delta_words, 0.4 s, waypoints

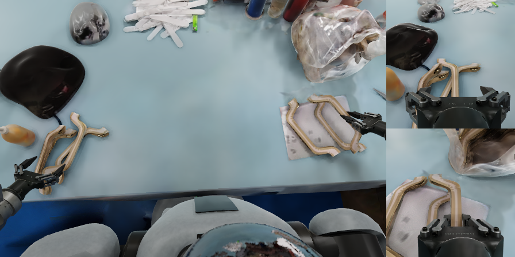R 593 955 305, -39 71 58, 83 0 56, 23. L -482 870 115, 17 71 69, 97 1 -25, 101. Camera 1015, 0 97 25, 100 0 0

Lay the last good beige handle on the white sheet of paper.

R down 32 near 1 tipaway 0 open 19 L right 0 tipaway 0 open 1
